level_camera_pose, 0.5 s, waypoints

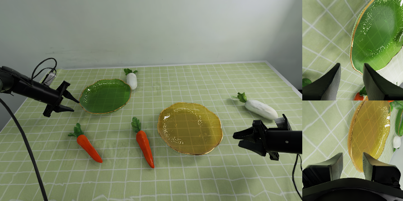R 272 451 259, -62 65 44, -55 -76 35, 32. L -333 446 428, 46 83 31, 52 -54 66, 33. Camera 535, -3 71 70, 100 4 0
R568613315438565544445424535032 L417612357546583531552446566033

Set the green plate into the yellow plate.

R568612315437565543446424535026
